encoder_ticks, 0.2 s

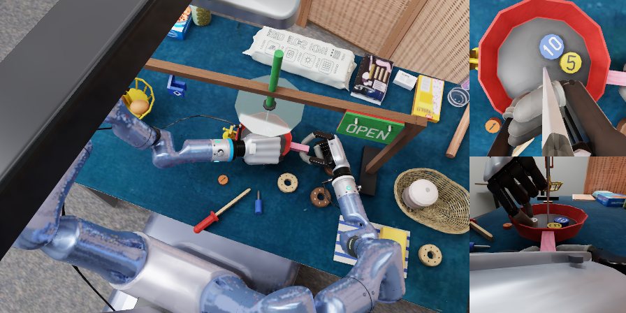R joints 38 -100 9 -44 -97 52 81, 465 -168 66, -12 98 -16, 99 12 0, 17, tips -22 87 131, -28 123 131, -29 83 76, -47 87 73, -63 88 64. L joints -80 -99 1 -79 63 47 54, 411 -65 72, 19 1 -98, 24 -97 4, 39, tips 33 79 135, 38 138 133, 36 85 76, 53 87 71, 70 91 66. Camera 21 -129 1083, 32 13 -94, 36 -93 0
2478,913,2146,1549,940,2635,2967,17,-22,87,131,-28,123,131,-29,83,76,-47,87,73,-63,88,64,1137,917,2056,1154,2769,2582,2657,39,33,79,135,38,138,133,36,85,76,53,87,71,70,91,66

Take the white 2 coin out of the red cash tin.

2478,913,2146,1549,940,2634,2967,0,-22,87,131,-28,122,131,-29,83,76,-47,87,73,-63,88,64,1144,901,2060,1178,2780,2585,2645,40,33,80,135,38,137,133,36,85,76,53,87,71,70,91,66
